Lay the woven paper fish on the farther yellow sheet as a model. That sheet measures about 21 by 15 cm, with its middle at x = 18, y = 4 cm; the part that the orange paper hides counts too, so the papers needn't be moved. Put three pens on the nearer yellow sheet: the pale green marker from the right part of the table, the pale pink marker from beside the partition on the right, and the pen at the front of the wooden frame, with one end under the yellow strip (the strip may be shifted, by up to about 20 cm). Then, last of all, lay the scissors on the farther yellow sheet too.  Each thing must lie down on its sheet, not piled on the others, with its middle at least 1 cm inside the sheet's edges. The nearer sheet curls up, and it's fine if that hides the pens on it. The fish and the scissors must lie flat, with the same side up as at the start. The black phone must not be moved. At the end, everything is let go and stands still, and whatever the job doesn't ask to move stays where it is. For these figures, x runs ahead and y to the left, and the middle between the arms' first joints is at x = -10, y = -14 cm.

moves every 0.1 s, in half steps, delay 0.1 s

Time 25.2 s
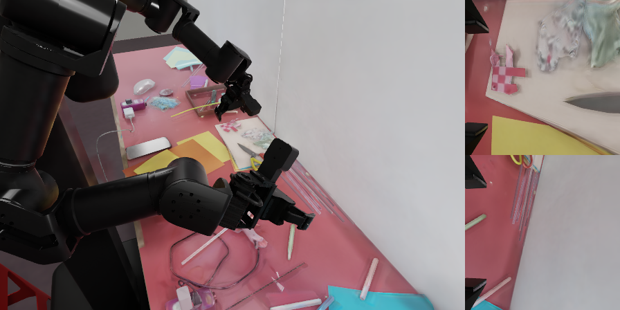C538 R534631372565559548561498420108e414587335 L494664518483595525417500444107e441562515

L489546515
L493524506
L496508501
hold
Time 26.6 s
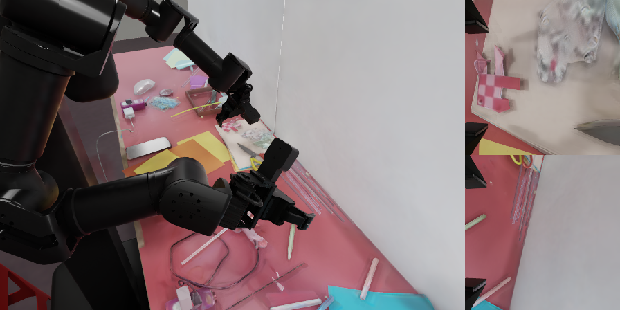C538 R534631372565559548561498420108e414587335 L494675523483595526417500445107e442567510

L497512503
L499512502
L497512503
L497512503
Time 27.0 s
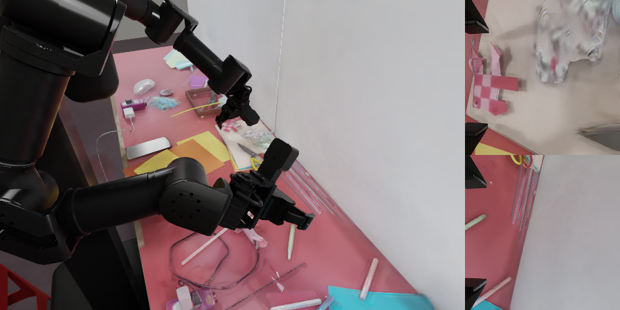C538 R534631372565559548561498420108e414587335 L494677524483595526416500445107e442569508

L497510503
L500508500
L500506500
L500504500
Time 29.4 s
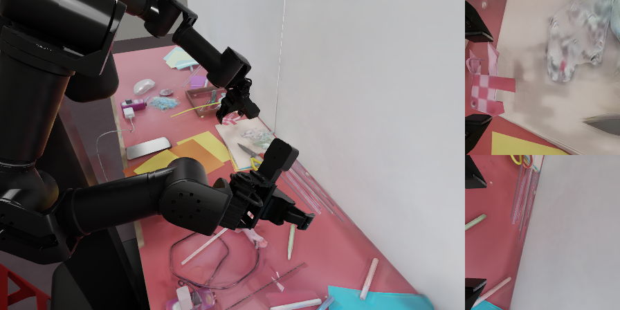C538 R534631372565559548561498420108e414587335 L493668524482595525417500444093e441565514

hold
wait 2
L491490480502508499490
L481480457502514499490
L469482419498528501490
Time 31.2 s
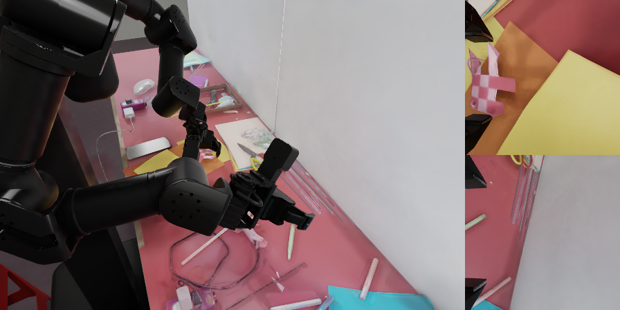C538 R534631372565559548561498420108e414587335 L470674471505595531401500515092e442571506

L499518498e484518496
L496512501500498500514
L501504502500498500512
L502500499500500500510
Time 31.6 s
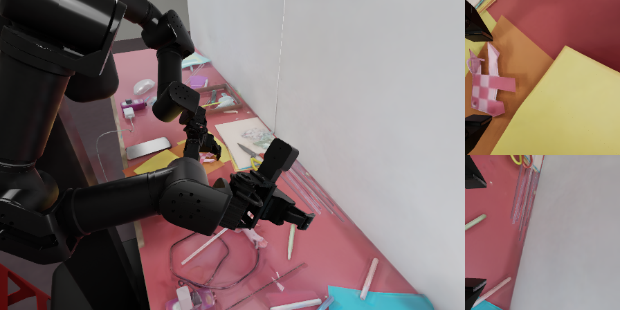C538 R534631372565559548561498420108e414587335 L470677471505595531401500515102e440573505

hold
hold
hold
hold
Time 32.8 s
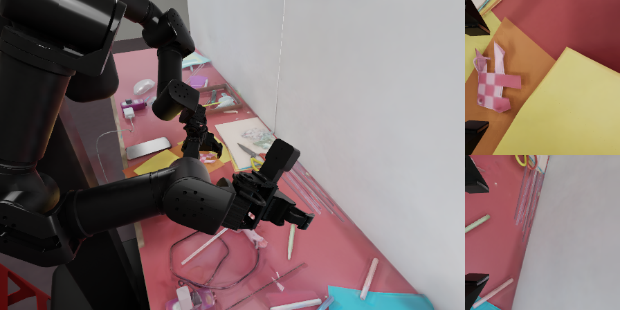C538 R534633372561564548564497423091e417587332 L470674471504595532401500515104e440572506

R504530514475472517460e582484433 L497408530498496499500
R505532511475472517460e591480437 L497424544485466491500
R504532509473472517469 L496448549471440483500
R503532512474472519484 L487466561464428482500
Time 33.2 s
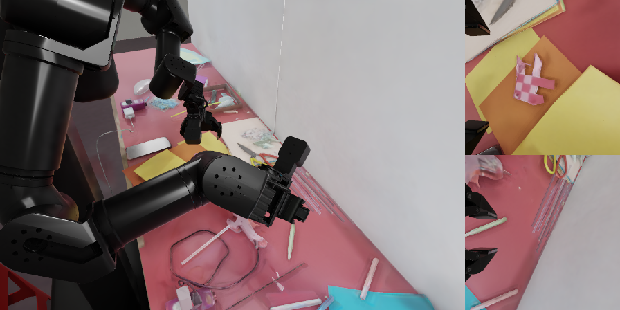C538 R534640373543579545578494437036e433584321 L470659478504597525400505499104e435565517

R505528511473472517494 L482474567465426484500
R506526509473472517500 L483478577465426484500
R504526509473472517500 L484480583464426482500
R506526509473472515500 L483480595466424482500e346508494
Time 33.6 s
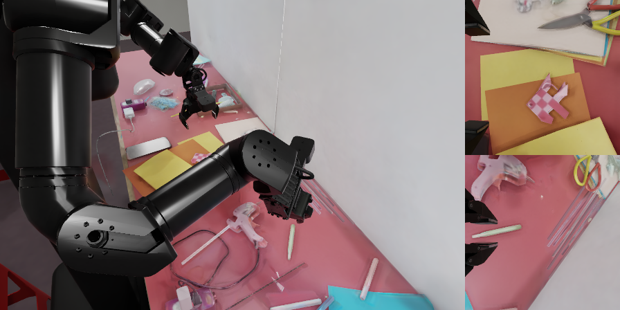C538 R534646375523591535589495455025e451580316 L468654492509600503415509449104e405568527

R506526509473472517500 L482478606466422482500e357504481
R506530507479478514500 L479480609472414487460e385518464
R510532508484484508500 L478482613480408493460e416536445
R505540511491490504500 L479486594488408501460
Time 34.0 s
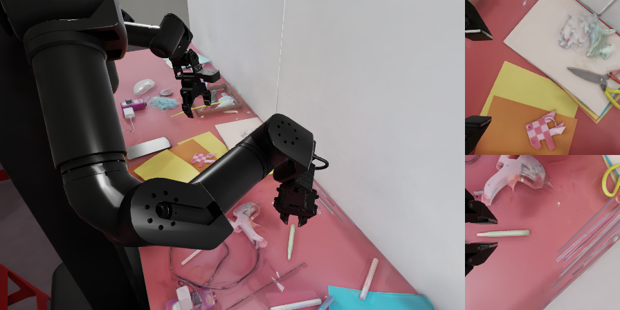C538 R534653376507597522596499471025e467576318 L466650508520597490452501412085e384571524

R505544513 L482490573495414505460
R503544512 L491488554495418505460
R503540510 L492482574498410509470
R502530508 L490476583497396511486e530524482
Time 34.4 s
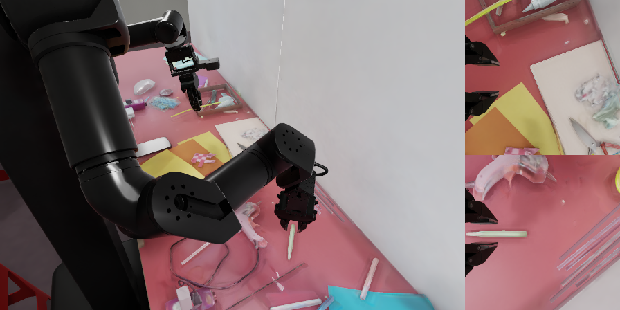C538 R535661378506598520597500474025e470578322 L463650519521598497499497400030e381579515

R499522504 L486472590493382512500e525530471
R501510502 L482468600491370513500e512522476
R501504502 L474468608490360517500e501514481
L461472613487356520500e495510487
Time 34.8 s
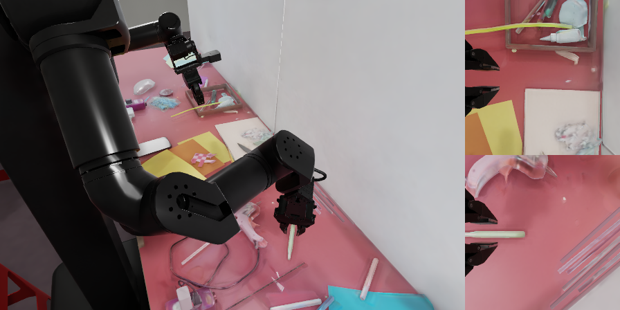C538 R535665379506598520597500474025e470579324 L464648529520598505543496410021e383581513

L451482606483360523500
L452494578485394520500
L480498542492440508500e494492508
L499494521499474502500e490484519
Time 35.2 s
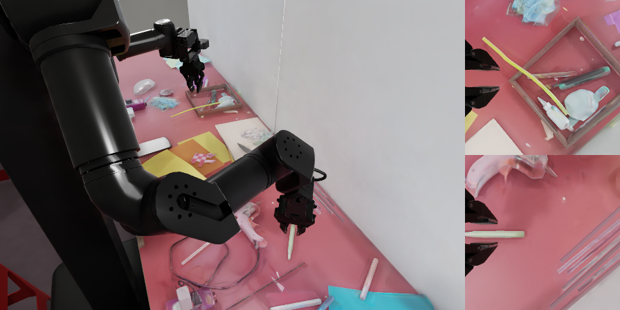C538 R535665379506598520597500474025e470579325 L458644546503600507595499468021e384584509

L495500505
L497502497
hold
hold
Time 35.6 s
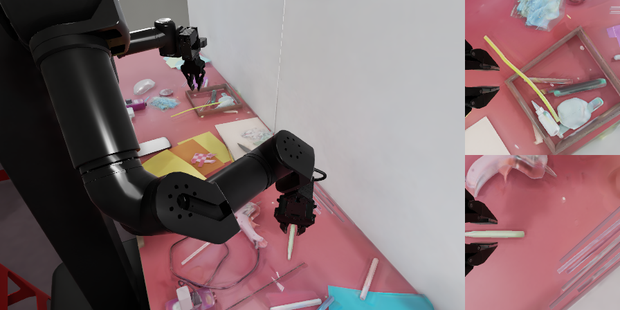C538 R535665379506598520597500474025e470579325 L458644548502600507597500474021e383582511

R502504501
R503510503
R501512504
R501512504
R503512505
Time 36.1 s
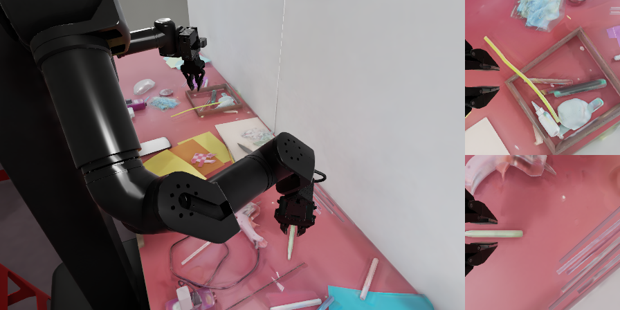C538 R536667380506598520597499474025e470580326 L458644548502600507597500474021e383582512

R503510505
R502510506
R501512504
R501512504
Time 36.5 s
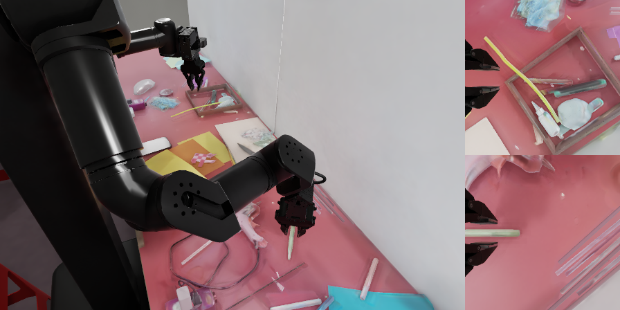C538 R536669381506598520597499474025e470581328 L458644548502600507597500474021e383582512

R503512503
R503512503
R501512502
R501512502
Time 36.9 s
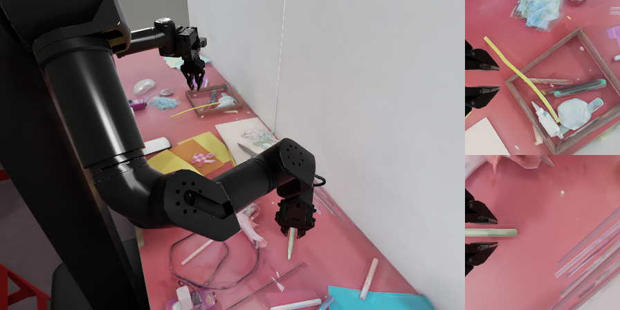C538 R537671381506598520597499474025e471582329 L458644548502600507597500474021e383582512

R501512502
R501512502
R501508502
R500506500
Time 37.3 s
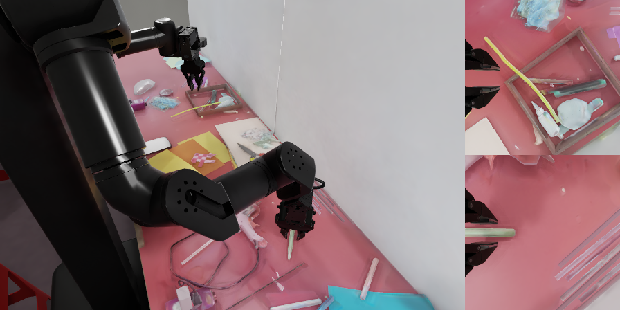C538 R537674382506598520597500474025e471582331 L458644548502600507597500474021e383582512

R500504500
R500506500
R500506500
R500506500
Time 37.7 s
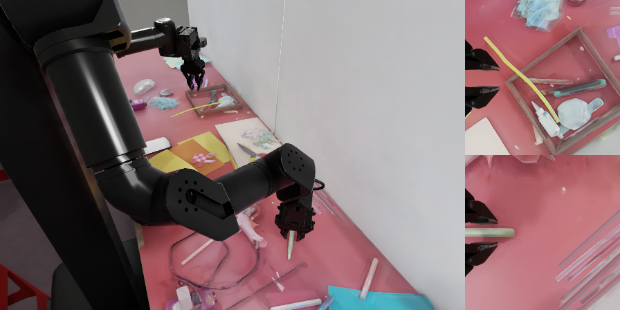C538 R537675382506598520597499474025e471583331 L458644548502600507597500474021e383582512

R500500500
R500500500
hold
hold
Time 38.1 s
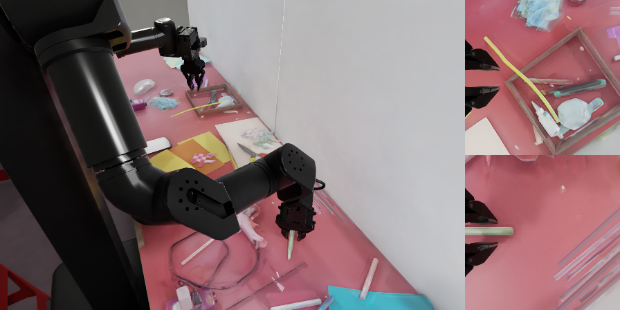C538 R538675382506598520597499474025e471583332 L458644548502600507597500474021e383582512

R498498499500500500490
R498498499500500500490
R499498498500500500479
R499498498500500500484
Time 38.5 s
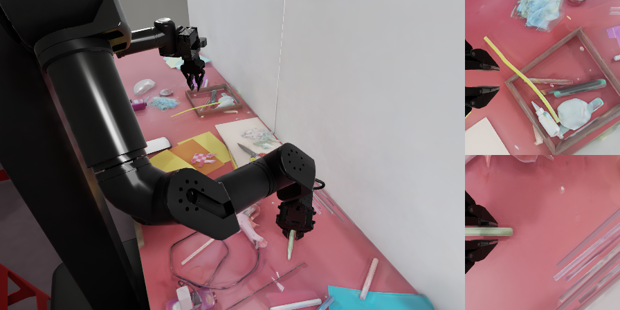C538 R537675382506598520597499475014e471583331 L458644548502600507597500474021e383582512

R501498498500500500491
R502498499500500500491
R502500499500500500491
R502488499
R500476500
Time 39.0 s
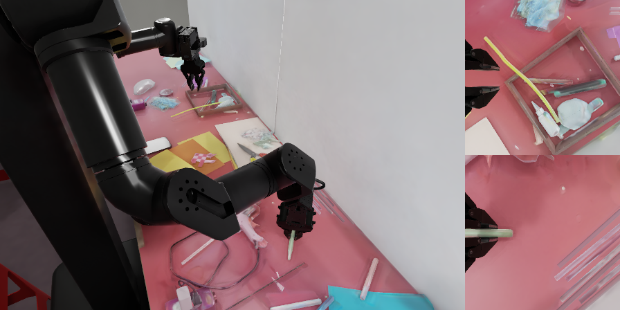C538 R537674382506598520597499475010e471582331 L458644548502600507597500474021e383582512

R502450499
R500434500
R504456501
R502486501
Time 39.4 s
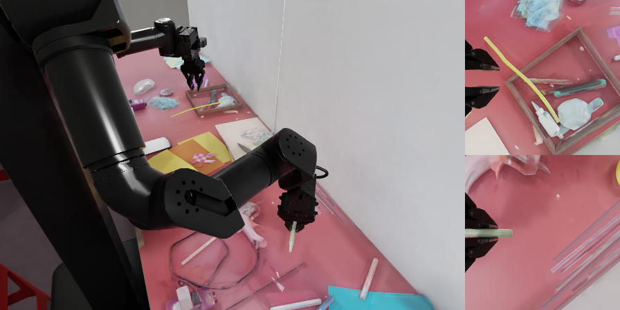C538 R537665382506598520597499475010e471580328 L458644548502600507597500474021e383582512

hold
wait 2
R479492516500494500491
R460486529500488500491
R431484553500478500491
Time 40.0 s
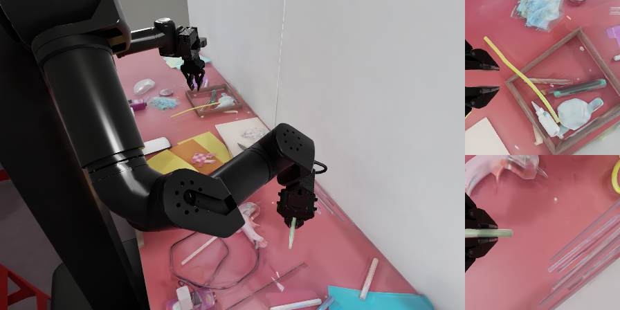C538 R535663384506598520597499477010e471580327 L458644548502600507597500474021e383582512

R411484564500472500491
R394488579501466502491
R391494580501464502491
R390496584501464502491
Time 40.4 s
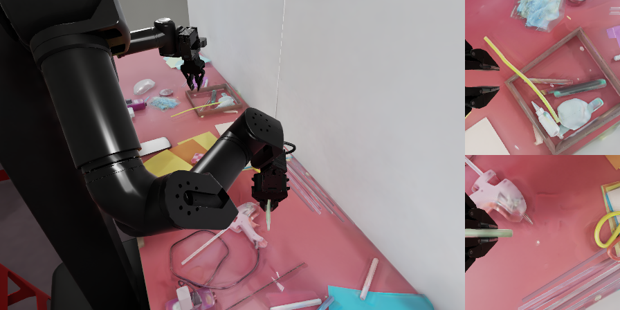C538 R518660397502598520600499497010e469581326 L458644548502600507597500474021e383582512

R390496586501466502491
R391496588501466502491
R390498586501464502491
R392500586502462499491
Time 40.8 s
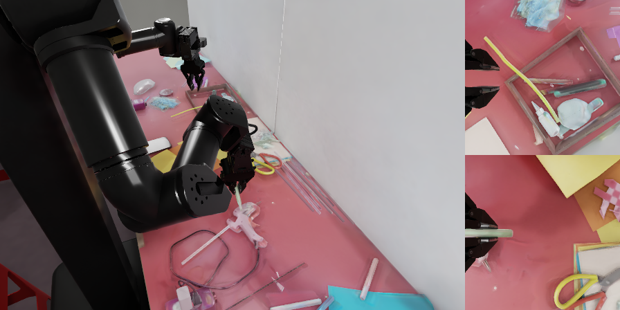C538 R496659413496598520598500521010e470584332 L458644548502600507597500474021e383582512

R392502586502460499491
R390504584501458502491
R393506583500456500491
R397508582500456500491
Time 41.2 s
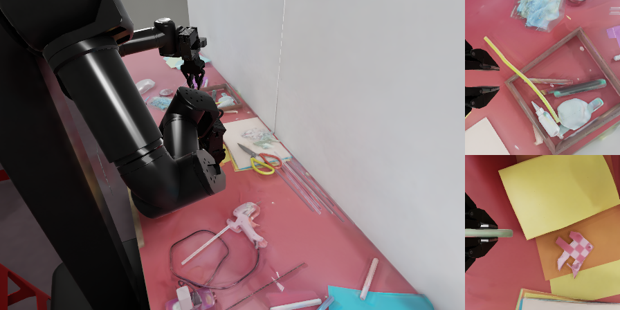C538 R474660430490598518588500547010e471587344 L458644548502600507597500474021e383582512

R397510580500458500491
R414516568500460500491
R428522556500462500491
R456536536499480498491
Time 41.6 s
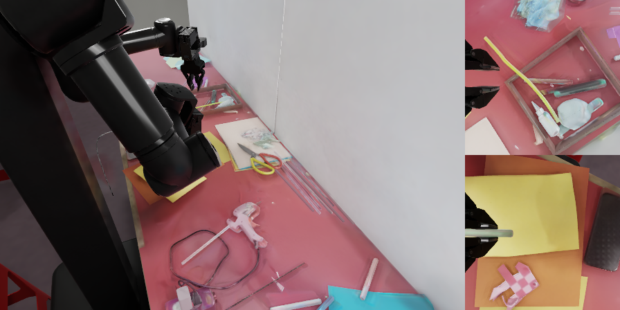C538 R455662445485598515571500571010e471590359 L458644548502600507597500474021e383582512

R467546525499494498491
R482544509
R488534501
R498524499
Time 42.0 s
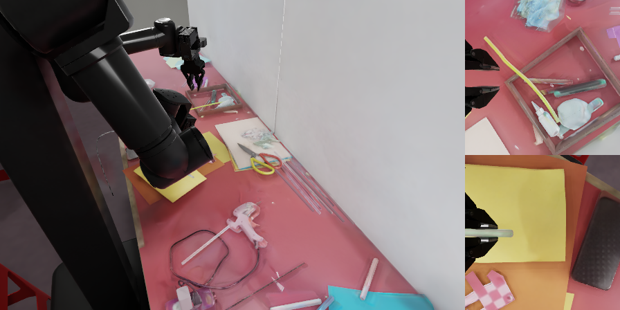C538 R450670450485598514567499575010e468591365 L458644548502600507597500474021e383582512

R499516502
R499508504501500502517
R501502502501500502517
R501500502500500500514
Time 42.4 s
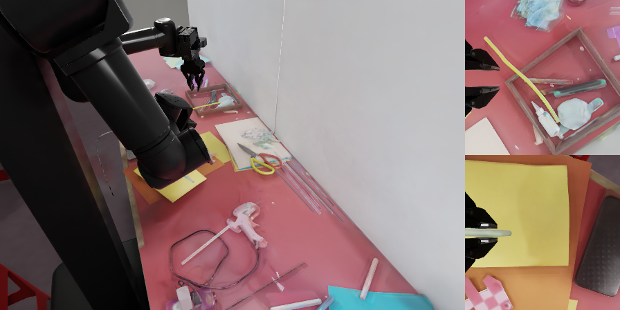C538 R449673450484598514567500575017e467592365 L458644548502600507597500474021e383582512

hold
hold
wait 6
R502474499
R502450499
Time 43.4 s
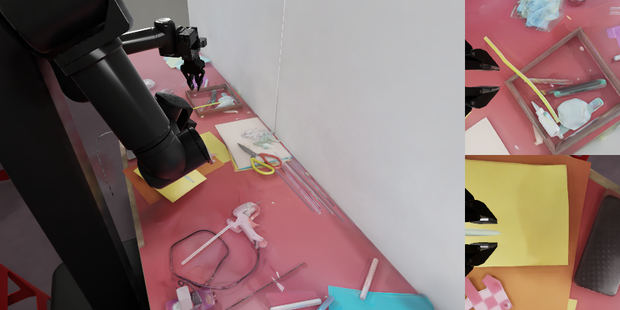C538 R449672449484598513567500575026e468592365 L458644548502600507597500474021e383582512

R523428486504506499500
R545418466504512499500
R577442439503524497500
R597466427507532496500
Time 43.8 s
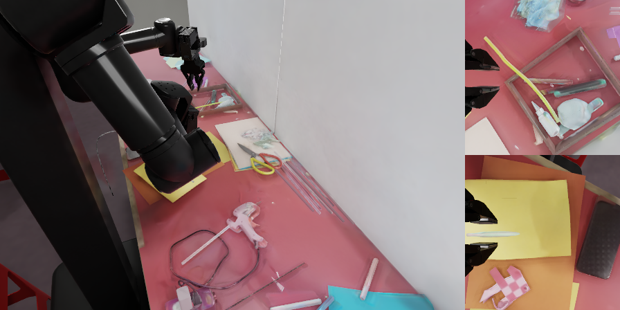C538 R455659444486598515571499570026e472589358 L458644548502600507597500474021e383582512

R604486413506536498500
R601490412504536499500
R603492411504534499500
R603492411506534498500
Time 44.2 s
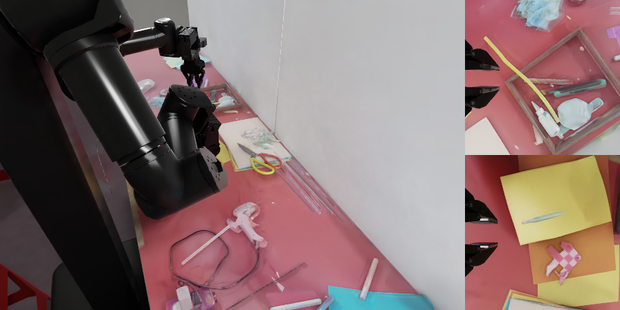C538 R476656427492597521586496551026e473585338 L458644548502600507597500474021e383582512

R607492410505536497500
R605492411505536497500
R605492411505534497500
R606494408503534497500
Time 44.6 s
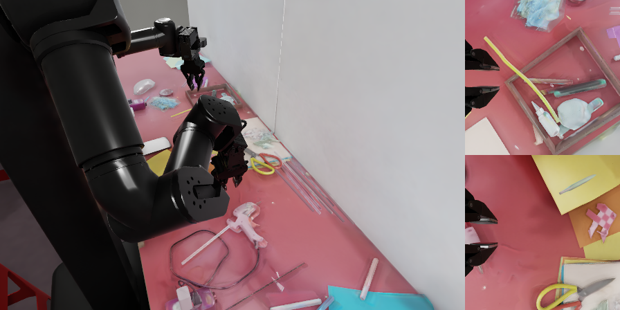C538 R499654408500596527596493526026e468578322 L458644548502600507597500474021e383582512

R606496406503536497500
R606496406503536497500
R608498406503534497500
R608498408503534497500
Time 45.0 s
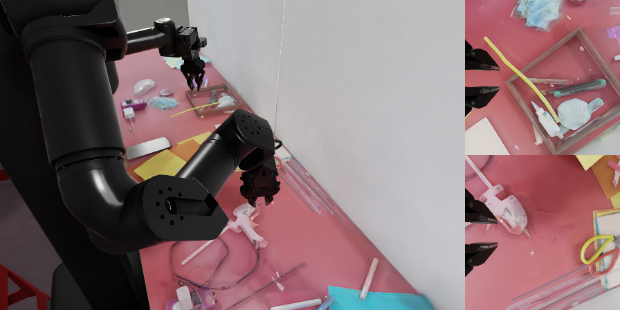C538 R517654392507595529600492504026e466574315 L458644548502600507597500474021e383582512

R608498406503536497500
R608498406505536495500
R608498408505536495500
R605498409505534497500
